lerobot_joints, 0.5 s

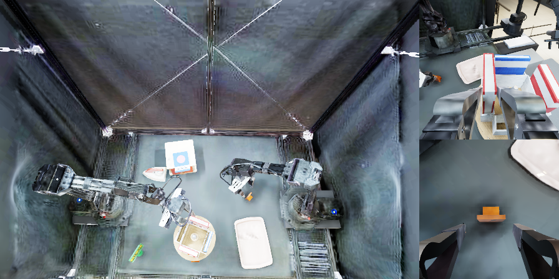R joints -25 16 22 10 80 15, 78 -201 62, -34 -37 -87, -73 69 -1, 55. L joints -5 -21 31 -32 27 36, -90 62 287, -33 -77 -55, -93 37 4, 18. Camera -224 9 1256, 44 -1 -90, 1 -100 2
{"right_j1.pos": -24.5, "right_j2.pos": 16.5, "right_j3.pos": 21.7, "right_j4.pos": 9.8, "right_j5.pos": 79.6, "right_j6.pos": 15.2, "right_grip.pos": 90, "left_j1.pos": -4.7, "left_j2.pos": -20.9, "left_j3.pos": 31.5, "left_j4.pos": -32.3, "left_j5.pos": 27.3, "left_j6.pos": 36.2, "left_grip.pos": 29}

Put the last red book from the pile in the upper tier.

{"right_j1.pos": -24.5, "right_j2.pos": 16.5, "right_j3.pos": 21.7, "right_j4.pos": 9.8, "right_j5.pos": 79.6, "right_j6.pos": 15.2, "right_grip.pos": 92, "left_j1.pos": -4.4, "left_j2.pos": -20.2, "left_j3.pos": 34.4, "left_j4.pos": -36.3, "left_j5.pos": 24.4, "left_j6.pos": 40.5, "left_grip.pos": 0}
